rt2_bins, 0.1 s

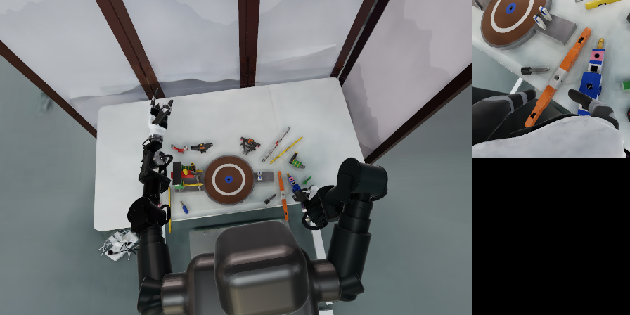R 307 -230 94, 31 63 -71, 55 -73 -40, 35, tips -31 127 185, -36 177 193, -34 130 137, -57 133 135, -75 133 133. L 678 258 292, 57 -42 71, 79 52 -32, 92, tips 55 103 187, 57 208 184, 48 129 136, 70 130 131, 89 132 128. Camera 40 19 1244, 36 -2 -93, -8 -100 -2

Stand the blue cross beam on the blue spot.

0 127 127 128 125 128 129 164 128 128 128 128 128 128 128 128 128 128 128 128 128 128 128 128 128 128 128 128 128 0 128 128 128 128 128 128 128 128 128 128 128 128 128 128 128
